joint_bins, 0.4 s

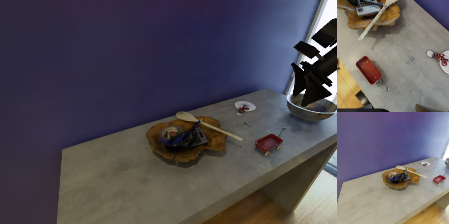R joints 13 95 72 -36 -17 -29, 368 114 182, 41 40 -82, 72 -70 2, 74. Camera 149 768 456, 74 -42 -52, -50 -86 -2

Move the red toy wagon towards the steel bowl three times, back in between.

145 160 128 137 100 82 255
